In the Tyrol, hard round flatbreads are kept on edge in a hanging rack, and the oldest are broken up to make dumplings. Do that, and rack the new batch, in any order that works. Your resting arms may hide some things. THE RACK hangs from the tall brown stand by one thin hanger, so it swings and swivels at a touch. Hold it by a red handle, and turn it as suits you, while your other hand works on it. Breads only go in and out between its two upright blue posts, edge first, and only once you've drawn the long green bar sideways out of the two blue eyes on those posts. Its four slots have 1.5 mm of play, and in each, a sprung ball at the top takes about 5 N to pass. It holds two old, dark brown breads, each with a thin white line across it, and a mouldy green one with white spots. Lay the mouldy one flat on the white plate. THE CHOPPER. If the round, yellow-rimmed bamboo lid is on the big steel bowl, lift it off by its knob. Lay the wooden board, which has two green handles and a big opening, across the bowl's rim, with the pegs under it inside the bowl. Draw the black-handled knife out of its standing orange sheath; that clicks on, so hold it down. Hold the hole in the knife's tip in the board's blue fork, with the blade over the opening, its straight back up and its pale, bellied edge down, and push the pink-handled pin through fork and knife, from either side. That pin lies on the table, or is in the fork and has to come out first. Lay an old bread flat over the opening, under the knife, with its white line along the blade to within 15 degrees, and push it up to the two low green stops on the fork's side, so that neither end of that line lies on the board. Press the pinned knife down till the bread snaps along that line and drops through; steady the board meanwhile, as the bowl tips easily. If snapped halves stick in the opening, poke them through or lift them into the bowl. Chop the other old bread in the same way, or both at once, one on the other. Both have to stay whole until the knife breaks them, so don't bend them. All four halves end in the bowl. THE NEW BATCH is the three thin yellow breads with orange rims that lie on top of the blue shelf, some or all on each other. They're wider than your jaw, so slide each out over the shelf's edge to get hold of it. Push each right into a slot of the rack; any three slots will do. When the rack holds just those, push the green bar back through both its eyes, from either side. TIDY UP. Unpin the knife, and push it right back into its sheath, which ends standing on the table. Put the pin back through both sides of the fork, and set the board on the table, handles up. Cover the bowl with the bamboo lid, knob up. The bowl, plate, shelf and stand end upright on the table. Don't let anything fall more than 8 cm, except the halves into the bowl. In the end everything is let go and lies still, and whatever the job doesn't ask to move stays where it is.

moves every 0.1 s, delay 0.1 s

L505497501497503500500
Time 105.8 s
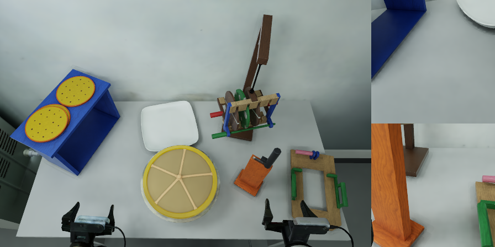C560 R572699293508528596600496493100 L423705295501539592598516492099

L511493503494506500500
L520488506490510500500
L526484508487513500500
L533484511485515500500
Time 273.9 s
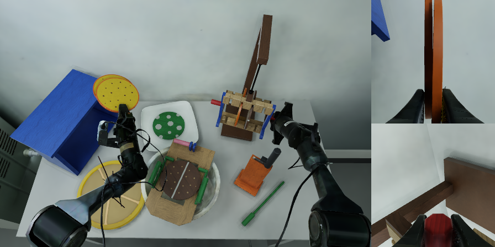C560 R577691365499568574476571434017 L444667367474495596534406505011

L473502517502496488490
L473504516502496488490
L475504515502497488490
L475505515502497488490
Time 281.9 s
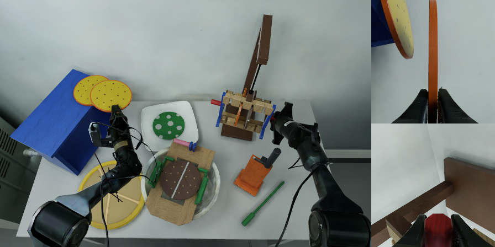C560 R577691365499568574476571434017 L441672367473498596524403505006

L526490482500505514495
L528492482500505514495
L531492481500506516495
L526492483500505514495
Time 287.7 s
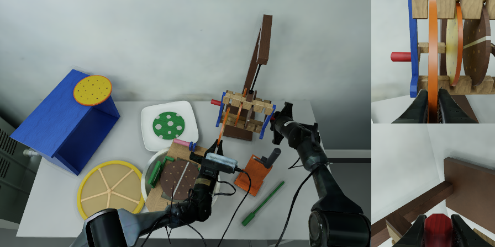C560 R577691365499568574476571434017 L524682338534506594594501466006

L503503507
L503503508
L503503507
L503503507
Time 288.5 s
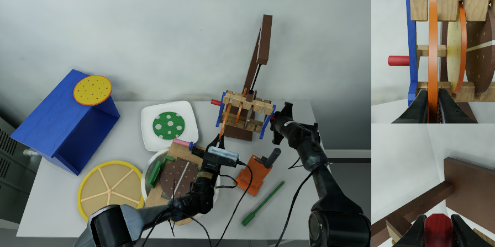C560 R577691365499568574476571434017 L526682343534506594594501466006

L503503507
L503503507
L503502507
L503502507
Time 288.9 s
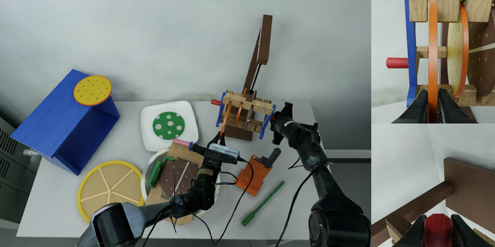C560 R577691365499568574476571434017 L527682346534506594594501466006

L502502507
L502502508
L501503507
L502503508
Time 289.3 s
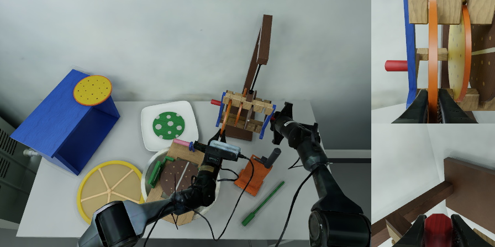C560 R577691365499568574476571434017 L527682348534506594594501466006

L502502508
L502502508
L502502508
L502501508
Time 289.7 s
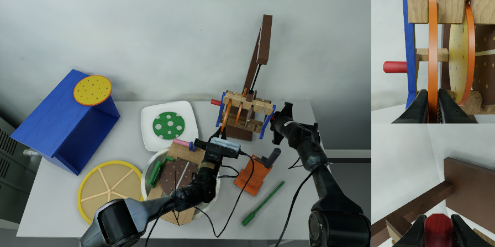C560 R577691365499568574476571434017 L528682351535507594594501465006

L502500507
L502499508
L502499508
L502498508
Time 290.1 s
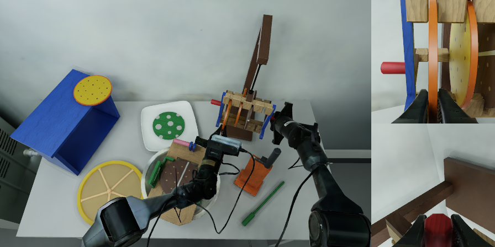C560 R577691365499568574476571434017 L529683353535507593594501465006

L502498508
L502498509
L501498509
L501498509
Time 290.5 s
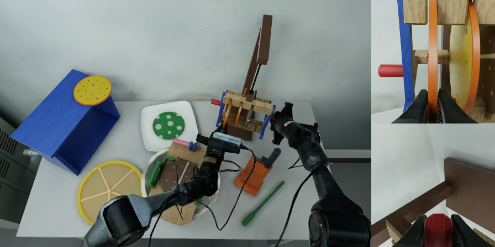C560 R577691365499568574476571434017 L530683355535507593594501465006

L501498510
L501498509
L501498509
L500498510500501499500
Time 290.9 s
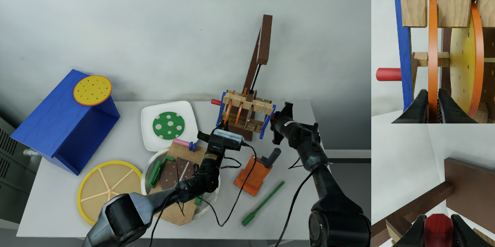C560 R577691365499568574476571434017 L531683357535507593594501465006

L500499509
L499499509500503500500
L499499510500503499500
L499499510500504499500
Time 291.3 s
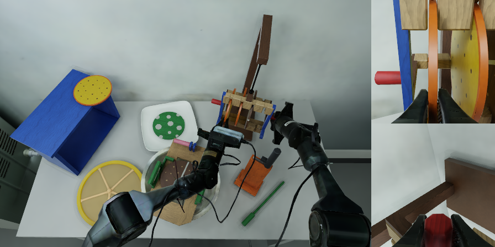C560 R577691365499567574475572435017 L531683359538507592593501462006

L498499511500504500500
L498499511500504500500
L498499510500503500500
R499501499499498498490 L499499511
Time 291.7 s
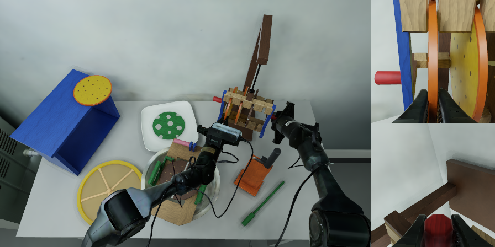C560 R578691365500567574473572436017 L532683361542507590591500458006

R498501499499497498490 L500499512
R498502499499497498490 L499499512
R498501499499497498490 L500498511
R497501499499497498490 L500498512
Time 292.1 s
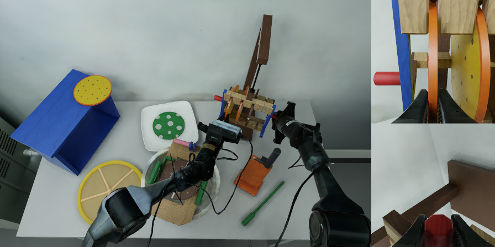C560 R579691365500567575473572436017 L533683364543508590590499456006

R497501499499498498490 L499498511
R497501499 L498499508
R497501499 L497499506
R497501500 L496500505
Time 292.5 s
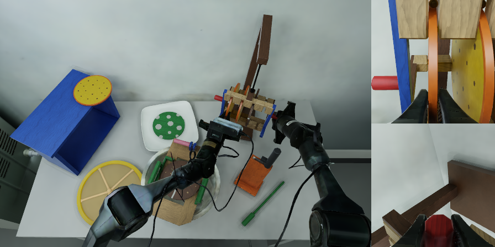C560 R579691365500567574474572435017 L534682365544508590590499456006

R497501500 L496499505
R498501500 L496500504
L497500503
L497500503
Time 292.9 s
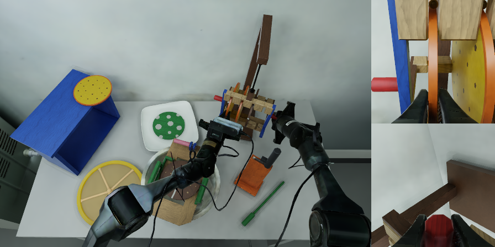C560 R578691365500567574474571435017 L533682366544507590590500456006

L497500503
L497500502
L499499501
L500499500500500500500
L500499499500500500520
L500499499500501500520
L501500499500501499511
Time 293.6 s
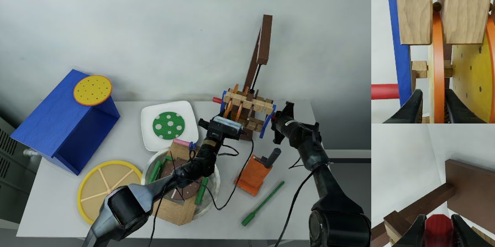C560 R576691365498569573478571433017 L533682366543507590590502456024

R507498501502503501490 L501501498
R508497502502503501490 L500502499
R508497502502503501490 L499502499
R507498502502503501490 L495503487
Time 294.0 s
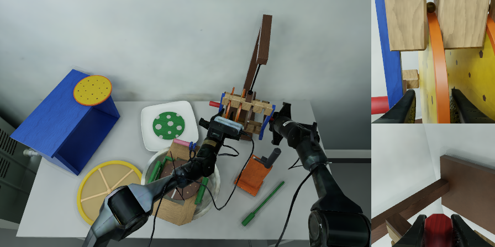C560 R576692364498569572479570432017 L534682366544507589590501456025

R506498502502503502490 L491504475
R504498501501503502490 L487504465
R503498501501503502490 L486502461
R503498501501503502490 L481499464499499494500
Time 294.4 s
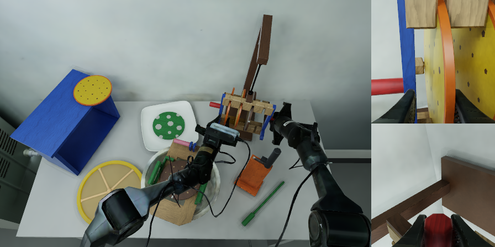C560 R576692364498569573479571432017 L529684358543508590590501457025

R503498501501503502490 L474498469499497490500
R504498501501503502490 L466496481499493485500
R502498501501502502490 L463494489499491482500
R500499500500502503490 L463494494499491480500
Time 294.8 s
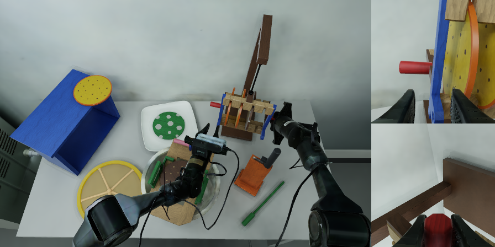C560 R577691365499568573480572433017 L517683353536504593593488465026

R500500500500502503490 L461495498498491479500
R500500500500502502490 L461496501498491478500
L461497502499491479500
L461497503499491479500
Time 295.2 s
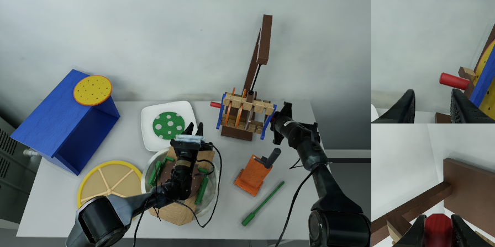C560 R577691365499568573480572433017 L503682356524498597591466477026

L461497503499491479500
L461497504499491479500
L461498504500491479500
L461499504500491479500
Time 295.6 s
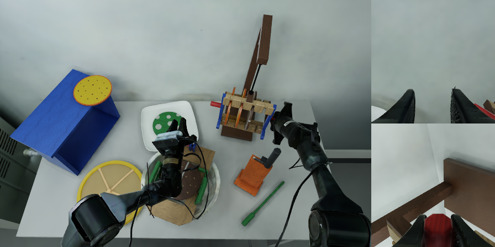C560 R577691365499568573479572434017 L489680360510495599583445489026

L461499504500491479500
L461499504500491479500
L461499504501491479500
L461500505501491479500
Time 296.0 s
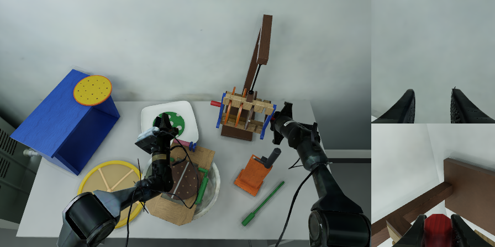C560 R577691365499568573477571434017 L474679364495494600568427499026

L461500505501492480500
L461500505502492480500
L462501505502491480500
L463501505503491480500
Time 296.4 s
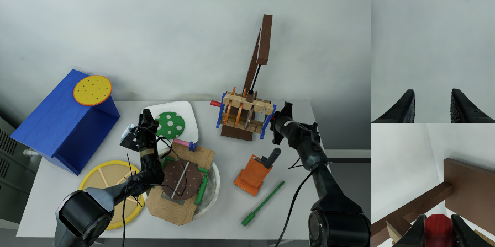C560 R577691365499568573477571434017 L459679368481494598548413504026

L463501505504491480500
L463500506505491480500
L463499507505491480500
L478499505503494486500
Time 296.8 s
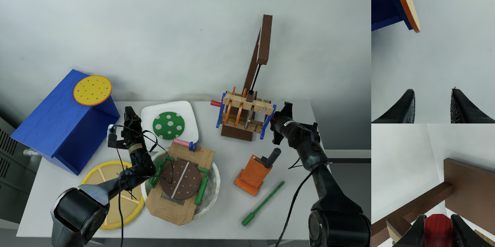C560 R577691365499568573477571434017 L444679371467496594527404505026

L481501506503496488500
L483502507502496488500
L483504508502497488500
L492506506500499492500
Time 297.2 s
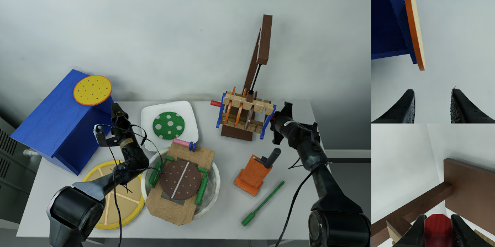C560 R577691365499568573477571434017 L434677373458495591513401501026

L496508507499500494500
L498508508498500495500
L498508508498500495500
L499509507498501496500
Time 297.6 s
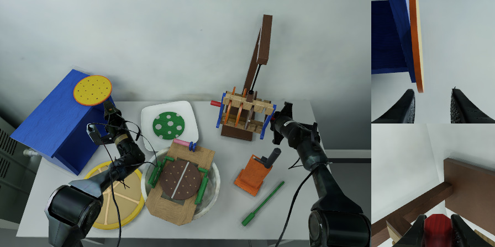C560 R577691365499568573477571434017 L429676375454496589506400499026

L501509507498502496500
L502509507498502496500
L503508507498502497500
L504508507498502497500
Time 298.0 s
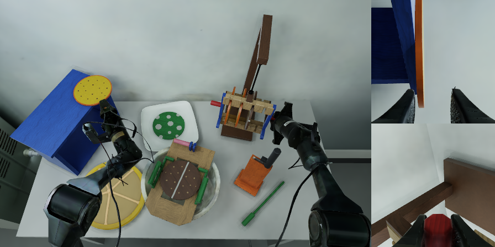C560 R577691365499568573477571434017 L426677377452498588502400498026

L505508506498502498500
L508508504497503499500
L510508503497503499500
L511508503497503499500
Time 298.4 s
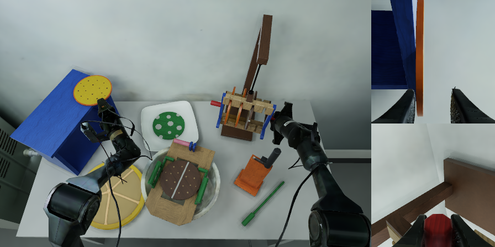C560 R577691365499568573477571434017 L425677377452498587500400498026

L511508503497503500500
L511508502497503500500
L509507502497503500500
L507504501
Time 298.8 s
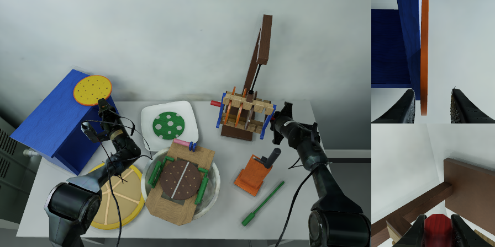C560 R577691365499568573477571434017 L426678378452500588500400499026

L506503500
L504501500
hold
hold
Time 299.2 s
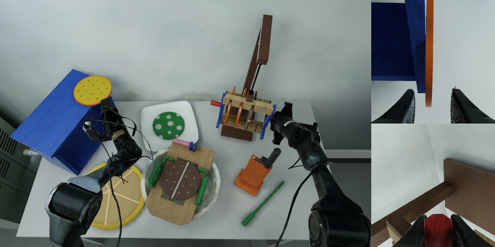C560 R577691365499568573477571434017 L427679378454500589500400500026

hold
hold
R500499497500503501490 L506499499500504503500
R500499494500506501490 L513498499499508505500
R499499492500508501490 L523496498498514509500
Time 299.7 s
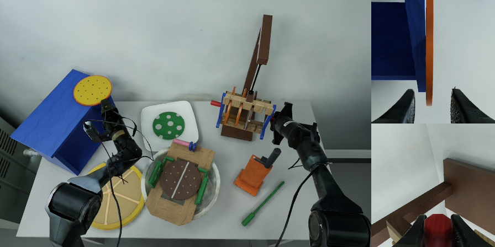C560 R577691364500568573476571434017 L428679378456500590503400502026

R500499492500510501490 L531493498497518510500
R500499495501507501490 L535489497498521511500
R501499497501504501490 L537489496498522512500
L537490495498522513500
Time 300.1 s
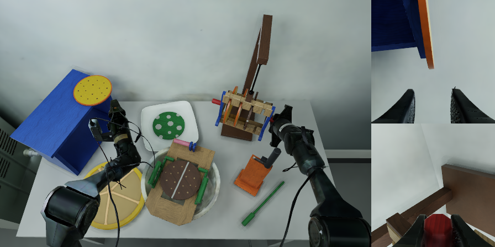C560 R577691362506568573471571436017 L438679377476500597516401504026

L537490494497521512500
L537490494497521512500
L536491493497521512500
L536492492498521513500
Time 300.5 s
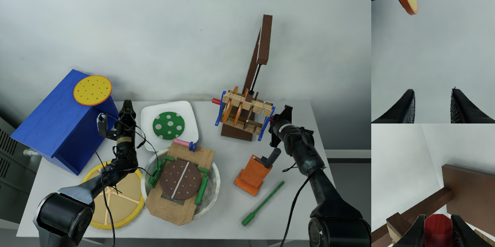C560 R577691362506568573471571436017 L451678375499503600530405503026

L536492491498521513500
L535492491498520513500
L534492490497520513500
L534491490497519513500
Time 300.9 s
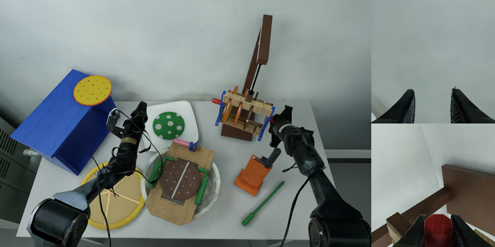C560 R577691362506568573471571436017 L463678372523509597545411498026

L535489491497519513500
L536487490498518514500
L538487489498518515500
L541487487498517516500
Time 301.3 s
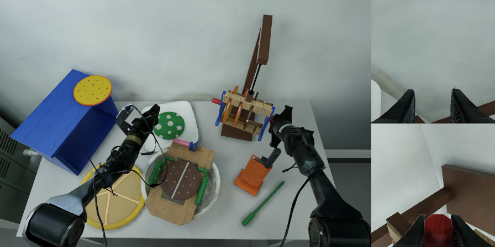C560 R577691362506568573471571436017 L475678369540519590558419491026

L543487486497516516500
L530488489498510511500
L529489489498508512500
L532489488497508513500
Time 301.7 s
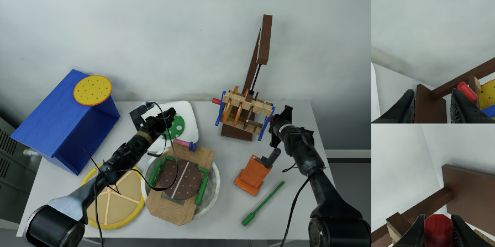C560 R577691362506568573471571436017 L486677365549530582569429485026

L528488490498507511500
L530489489498506512500
L533492488499504514500
L524494492498504511500
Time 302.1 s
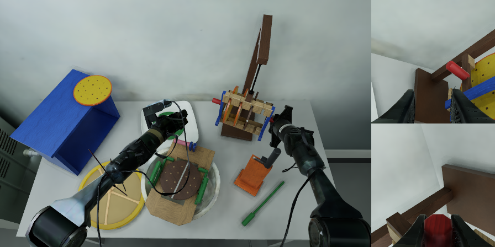C560 R577691362506568573470571436017 L499674360550540577579442479026

L517497494497504508500
L521498493497505510500
L530498489498506513500
L532497488499506512500
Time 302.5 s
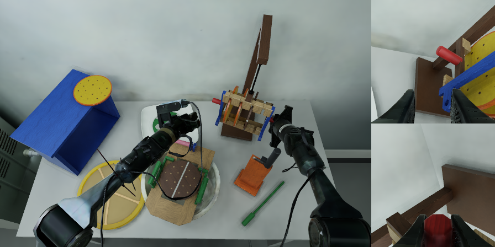C560 R577691362506568573470571436017 L505674357549547573584451476026

L534498487502505513500
L535499488505503514500
L533500488506502513500
L534500488509501512500
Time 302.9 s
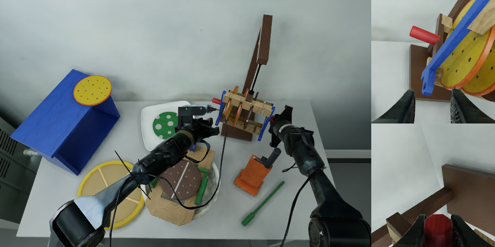C560 R577691362506568573470571436017 L518675352546552572589466468026

L536500489511501512500
L532500491511500509500
L530500493512500508500
L527499495513500507500
